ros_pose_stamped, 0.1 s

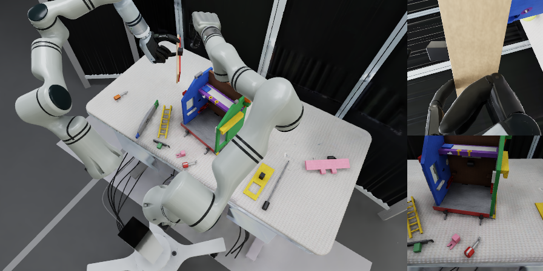R 471 125 410, -20 59 -78, 72 63 30, 30, tips -17 96 111, -33 122 134, -29 87 77, -41 86 60, -60 81 54. L 493 217 326, 85 -52 -11, 3 26 -96, 61, tips 21 85 123, 43 134 141, 36 84 80, 48 85 63, 64 81 53. Camera -136 -338 976, 46 31 -83, 57 -82 0
right_pose: {position: {x: 0.4711, y: 0.1253, z: 0.4104}, orientation: {x: -0.347, y: -0.878, z: -0.253, w: 0.214}}
right_gripper: {position: 0.0301}
right_thumb: {thumb_x: -0.0166, thumb_y: 0.0957, thumb_z: 0.1112}
right_index: {index_x: -0.0325, index_y: 0.1218, index_z: 0.1343}
right_middle: {middle_x: -0.0286, middle_y: 0.0868, middle_z: 0.0774}
right_ring: {ring_x: -0.0409, ring_y: 0.0862, ring_z: 0.0600}
right_little: {little_x: -0.0598, little_y: 0.0808, little_z: 0.0543}
left_pose: {position: {x: 0.4925, y: 0.2172, z: 0.3264}, orientation: {x: -0.283, y: 0.690, z: -0.537, w: 0.393}}
left_gripper: {position: 0.0609}
left_thumb: {thumb_x: 0.0209, thumb_y: 0.0850, thumb_z: 0.1233}
left_index: {index_x: 0.0426, index_y: 0.1339, index_z: 0.1414}
left_middle: {middle_x: 0.0356, middle_y: 0.0845, middle_z: 0.0805}
left_ring: {ring_x: 0.0485, ring_y: 0.0852, ring_z: 0.0632}
left_little: {little_x: 0.0640, little_y: 0.0808, little_z: 0.0530}

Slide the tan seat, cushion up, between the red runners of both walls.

right_pose: {position: {x: 0.4683, y: 0.1305, z: 0.4101}, orientation: {x: -0.345, y: -0.880, z: -0.252, w: 0.206}}
right_gripper: {position: 0.0377}
right_thumb: {thumb_x: -0.0165, thumb_y: 0.0958, thumb_z: 0.1111}
right_index: {index_x: -0.0325, index_y: 0.1217, index_z: 0.1342}
right_middle: {middle_x: -0.0286, middle_y: 0.0868, middle_z: 0.0773}
left_pose: {position: {x: 0.4964, y: 0.2114, z: 0.3330}, orientation: {x: -0.288, y: 0.681, z: -0.546, w: 0.395}}
left_gripper: {position: 0.0150}
left_thumb: {thumb_x: 0.0210, thumb_y: 0.0847, thumb_z: 0.1235}
left_little: {little_x: 0.0641, little_y: 0.0808, little_z: 0.0531}
